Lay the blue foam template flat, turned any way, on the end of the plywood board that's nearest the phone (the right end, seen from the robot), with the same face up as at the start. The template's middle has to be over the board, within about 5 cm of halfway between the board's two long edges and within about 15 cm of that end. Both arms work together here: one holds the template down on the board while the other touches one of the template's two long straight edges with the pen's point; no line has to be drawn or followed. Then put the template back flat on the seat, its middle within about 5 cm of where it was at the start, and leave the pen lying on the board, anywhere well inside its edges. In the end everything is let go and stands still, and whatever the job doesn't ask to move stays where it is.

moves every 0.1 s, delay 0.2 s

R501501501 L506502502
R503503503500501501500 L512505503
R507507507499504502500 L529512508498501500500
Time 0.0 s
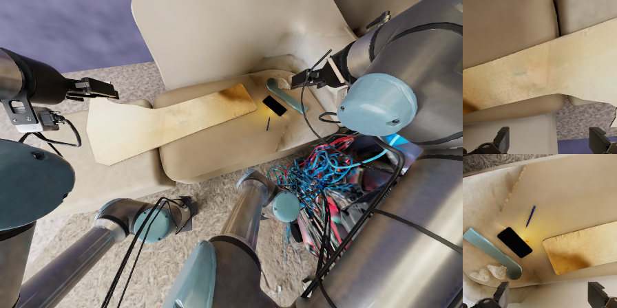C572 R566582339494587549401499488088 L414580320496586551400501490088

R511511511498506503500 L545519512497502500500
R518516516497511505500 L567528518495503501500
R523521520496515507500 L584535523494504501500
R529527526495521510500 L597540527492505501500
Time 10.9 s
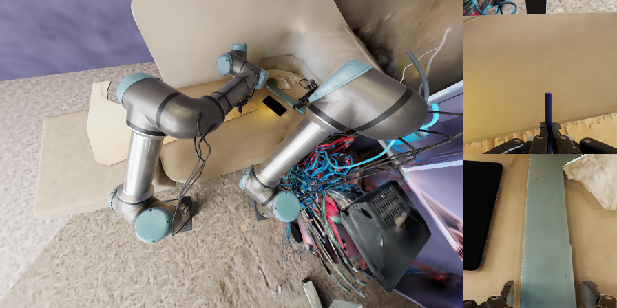C572 R627686405472593524565500576078 L525675379511588454403500477007

hold
R501499501500500500460
R501500501500500500460
R500493500500501500460
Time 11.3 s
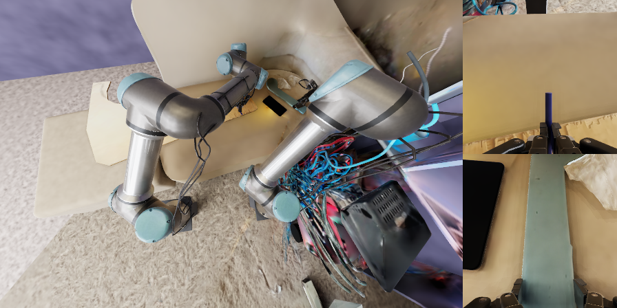C572 R627686405472593524565500576060 L525675379511588454403500477007

R500487500500501500460
R496471501500500500490
R492455502
R469452505501492500490
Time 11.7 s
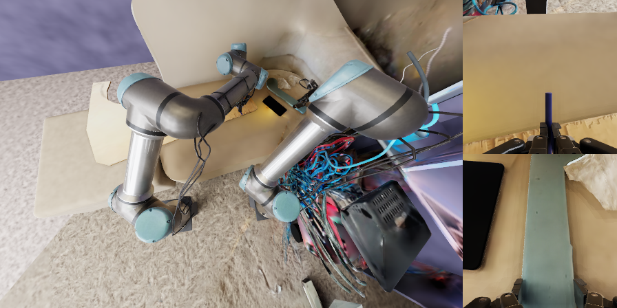C572 R627685405472593524565500576060 L525675379511588454403500477007

R448455508501484500490
R424467511501473500490
R406478513501465500490
R395487514500457500490
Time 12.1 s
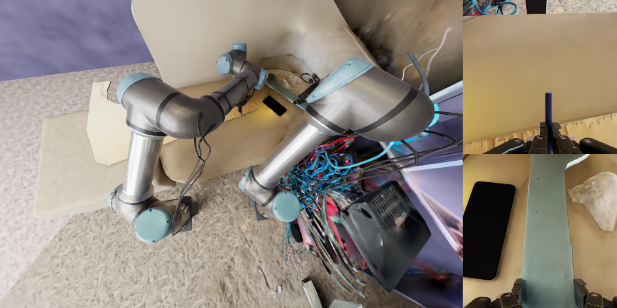C572 R621675406470593522560500580060 L525675379511588454403500477007

R389492514500451500490
R386495514500447500490
R385499514500445500490
R386500514500447500490
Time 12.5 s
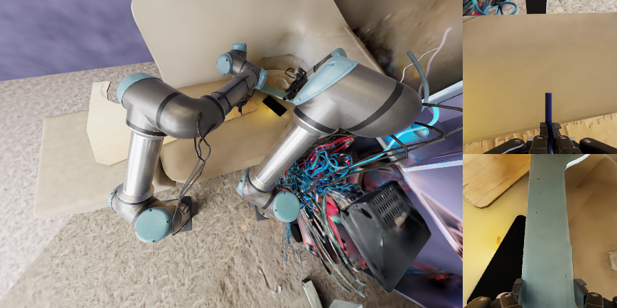C572 R601671409465593514536500593060 L525675379511588454403500477007

R387500514500449500490
R394504513500456500490
R401508512500462500490
R418519510500472500490
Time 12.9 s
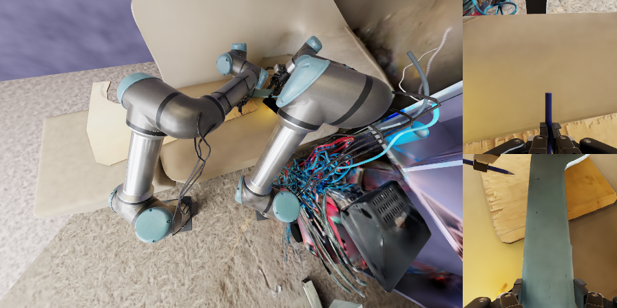C572 R570671413463593495487500599060 L525675379511588454403500477007

R434529508500480500490
R455535505500488500490
R472538503500493500490
R485533502500496500490
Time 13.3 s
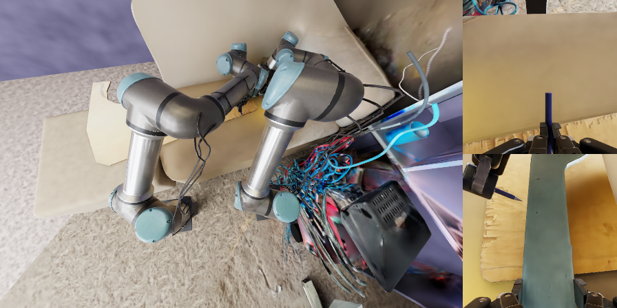C572 R549675416466593486461500592060 L525675379511588454403500477007

R492527500
R496518499
R498511499
R499506499
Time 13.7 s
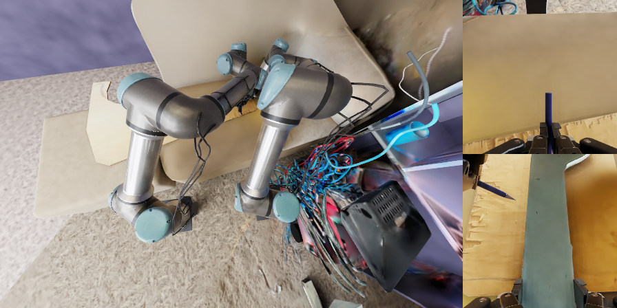C572 R544682417466593484457500590060 L525675379511588454403500477007

R499504499
R499503499
R499502499
hold
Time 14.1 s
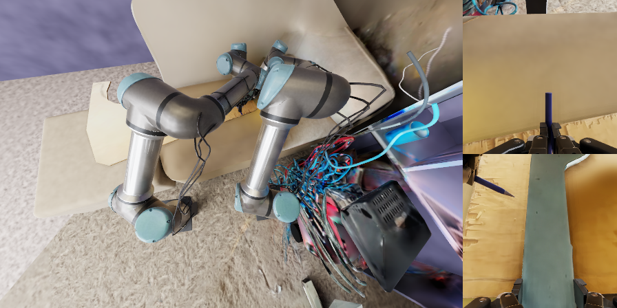C572 R544684417466593484457500590060 L525675379511588454403500477007

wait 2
L499503502
L499506503
L498508506
L496510508
L495509510
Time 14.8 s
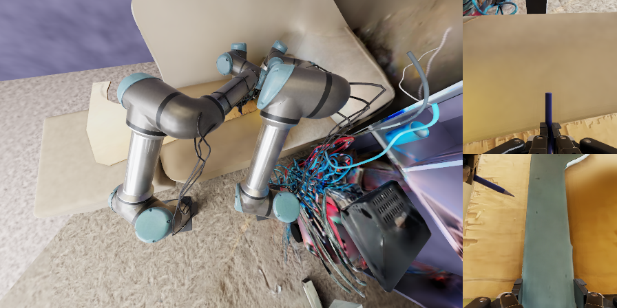C572 R544685417466593484457500590060 L525675379511588454403500477007

L494507512
L494505511
L494504511
L494503509
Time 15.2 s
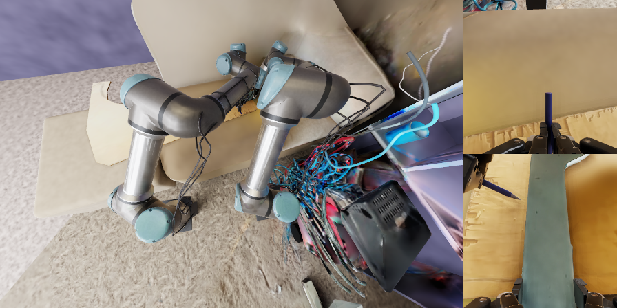C572 R544685417466593484457500590060 L524677381511588455403500477007

L495503508
L496503505
L497502503
L498502502
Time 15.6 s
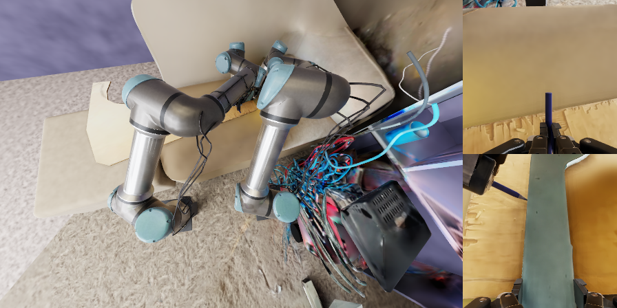C572 R544685417466593484457500590060 L523677384511588455403500477007

L498502502
L498502502
L499502501
L499502501
L499502501
L499502501
L499502501
L499502501
L499502501
L499502501
L499502501
L499502501
L499502501
R500494499 L499500498
R500487499 L500499495
R507472498500501500490 L500496489
R515458497500502500490 L501492482502500500493
R540456495500510500490 L494490482505500501493
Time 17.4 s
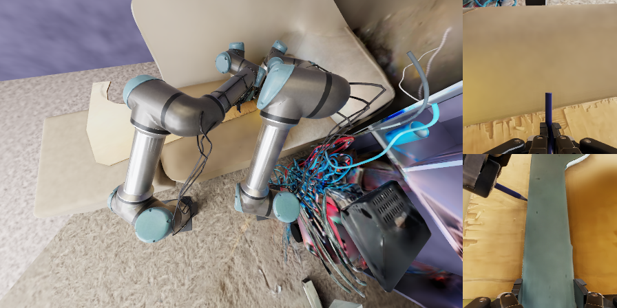C572 R544684416466593484457500590060 L523678384511588454403500477007

R564459493501519500490 L488488484507500502493
R585471490500530500490 L475491493513500503493
R599481487500539500490 L464493502519500504493
R608488486500547500490 L454495512525500506493
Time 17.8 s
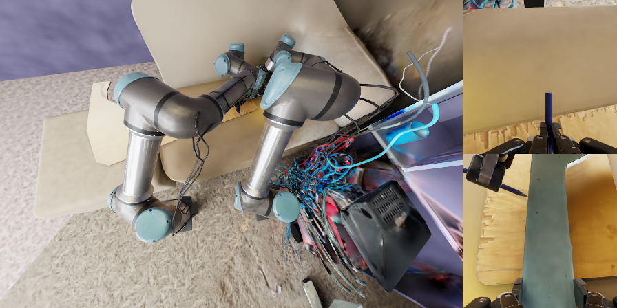C572 R552675415465593486463500593060 L521676380510590457403500477007

R612493486501553500490 L447497518529500507493
R615495485501555500490 L445497521530500507493
R616496485501557500490 L445498522529499507493
R614496485501553500490 L448500521523499506493
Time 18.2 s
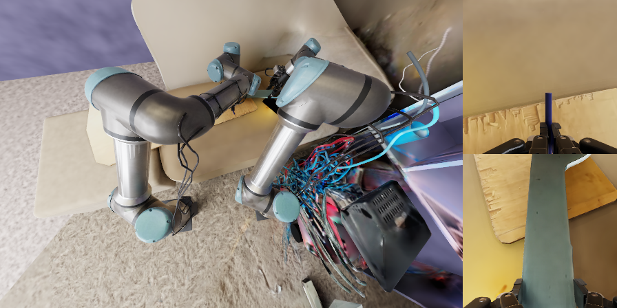C572 R576672412463593499499500600060 L512675382506597475403500477007

R612496485500549500490 L452502519518499504493
R603502486500539500490 L459508516512500503493
R594507486500531500490 L466513513507500502493
R575519489501520500490 L475517509504500501493
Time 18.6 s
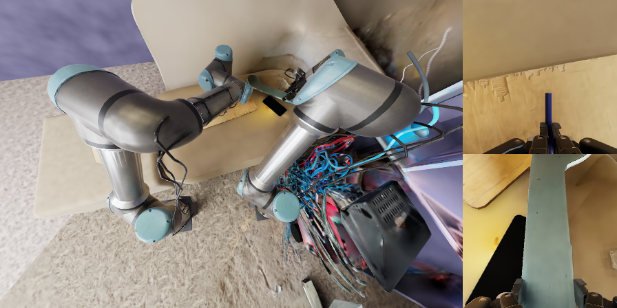C572 R603672409466593515542500591060 L499676388501600495403500477007

R558531491501512500490 L483520506
R538536494500507500490 L490521503
R523537496500503500490 L494521501
R512531498 L497517500
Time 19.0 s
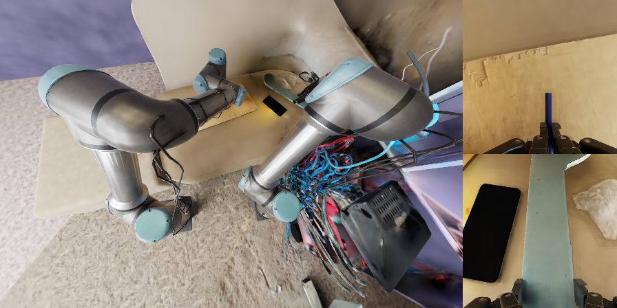C572 R621675406470593522559500581060 L493678391500600500403500477007

R507524499 L498513499
R504515499 L499509499
R503509499 L499506499
R502504500 L499503499
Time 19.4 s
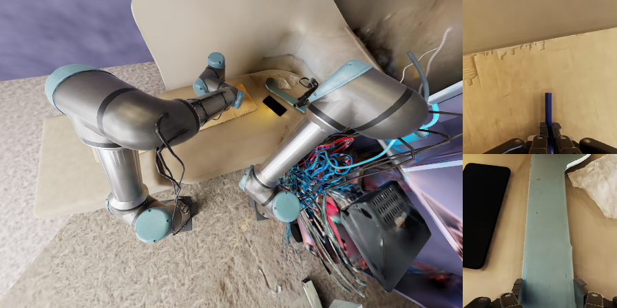C572 R626684405470593523561500580060 L492683391500600501403500477007

R502501500 L499502499
L499502499
L500501499
L500501499
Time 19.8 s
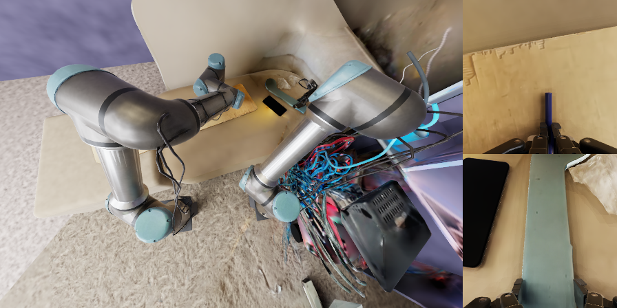C572 R627686405470593523561500580060 L491684391500600500403500477007

hold
R501499500500501500523 L500500499500500500525
R500499500500500500523 L500500499500500500525
R500500500500500500523 L500500499500500500525
R500500500500500500523 L500500500500500500525
R500492500500500500524 L501491500500500500524
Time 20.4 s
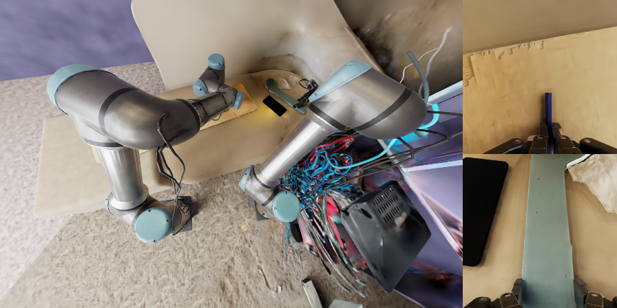C572 R627686405470593523561500579060 L491684391500600500403500477013

R500484500500500500510 L501483501500500500510
R500462500500500500505 L501461501500500500540
R500441500501500500505 L501439502500500500540
R500429500501500500505 L501427501500500500540
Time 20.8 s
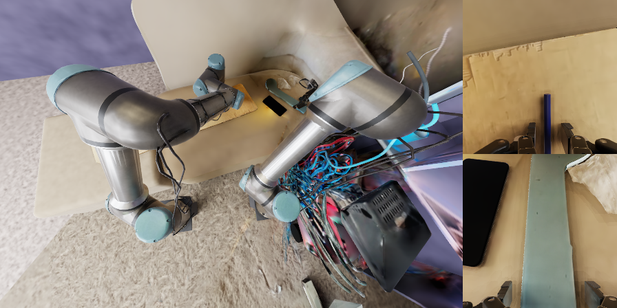C572 R627685405470593522561500579082 L491683390499600500403499477036

R499423500501500500505 L501421501500500500540
R499434500 L501432501501500499533
R499446500 L500445500501500499519
R499464500 L500462500501500499508
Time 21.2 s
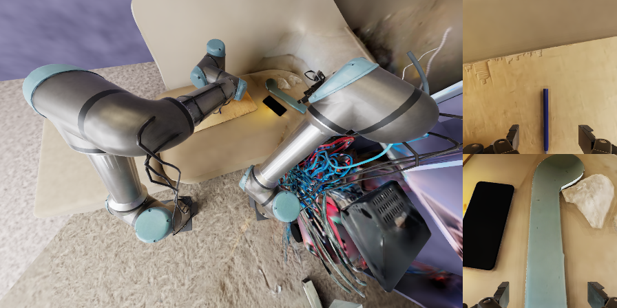C572 R627670405470593523561500579087 L491668391499600499403499477074

R499478500 L500476500500500500507
R500487500 L500486501
R500493500 L500492501
R500497501 L500495501
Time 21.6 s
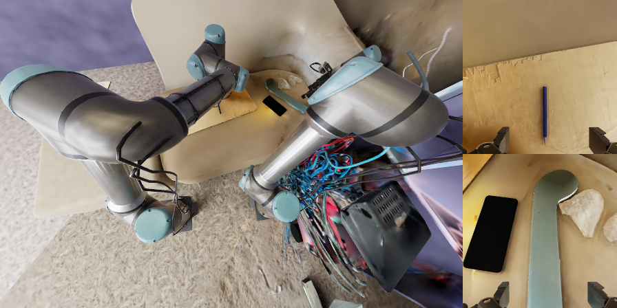C572 R627660405470593523561500579087 L491658391500600500403500477088

L500496501
L500497501
L500498501
hold
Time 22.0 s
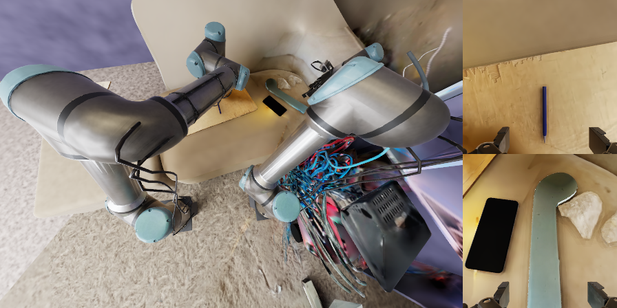C572 R627658405470593523561500579087 L491657391499600499403499477088

hold
R500502500
R499502499
R499502499
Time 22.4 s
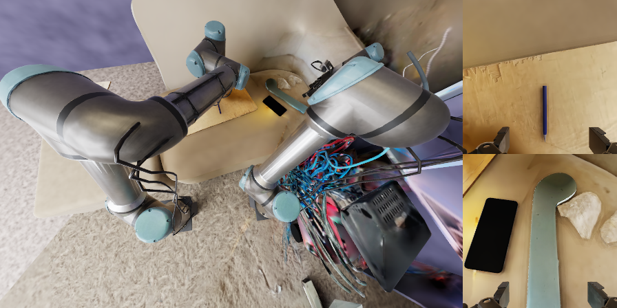C572 R627658405471593524561499579087 L491656391499600500403499477088

hold
hold
hold
hold
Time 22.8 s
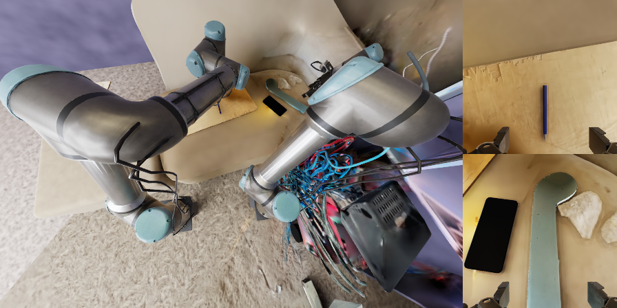C572 R627658405470593523561499579087 L491656391500600500403499477088

hold
hold
hold
hold
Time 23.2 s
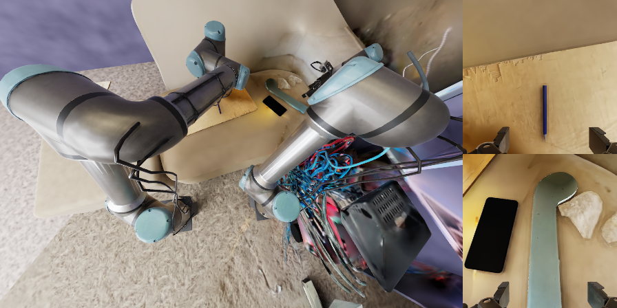C572 R627659405470593523561500579087 L491656391500600500403499477088

hold
hold
hold
hold
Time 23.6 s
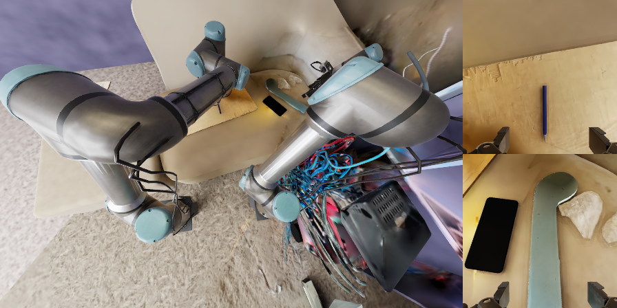C572 R627659405470593523561500579087 L491657391500600500403499477088

hold
hold
hold
hold
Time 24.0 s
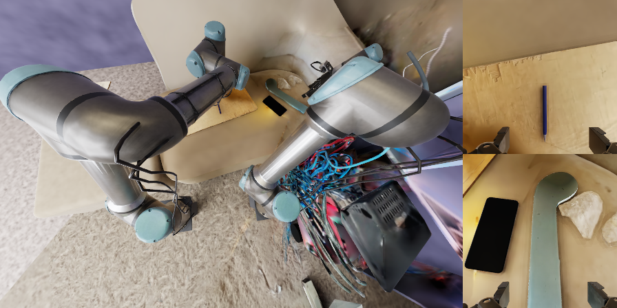C572 R627659405470593523561500579087 L491657391499600500403499477088

done
